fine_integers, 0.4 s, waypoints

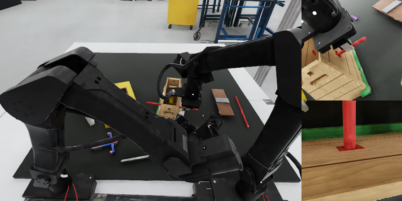R 295 -140 104, 26 -2 -97, 95 -16 26, 7. L 135 -125 179, 93 -25 -26, -35 -81 -48, 90. Camera -208 -4 563, 76 3 -65, 4 -100 0
29461,-14005,10403,22440,19014,2754,738,13460,-12545,17876,-21990,8978,-18049,8986

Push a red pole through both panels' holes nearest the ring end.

29540,-13302,10404,22448,18982,2727,536,13474,-12520,17893,-21975,8961,-18058,9013
